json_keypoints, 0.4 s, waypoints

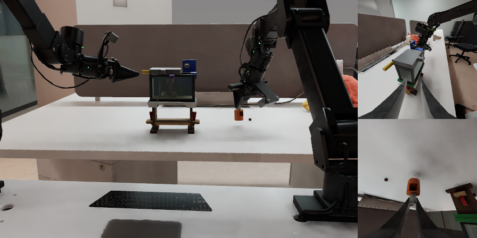R 548 -199 72, 35 30 -89, -68 74 -2, 13. L 420 114 181, 38 -91 -18, -92 -38 -2, 29. Camera -474 -85 264, 97 8 -23, 8 -100 0
{"right": {"points": [505.7, -234.4, 178.3, 558.7, -210.8, 72.0, 536.6, -186.7, 71.4]}, "left": {"points": [373.9, 222.7, 202.8, 396.9, 104.5, 180.9, 442.2, 123.2, 182.0]}}

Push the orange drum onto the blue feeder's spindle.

{"right": {"points": [449.3, -212.4, 307.4, 515.5, -192.4, 208.9, 498.9, -184.2, 201.4]}, "left": {"points": [373.9, 222.7, 202.9, 396.6, 104.3, 180.9, 442.6, 123.3, 182.2]}}
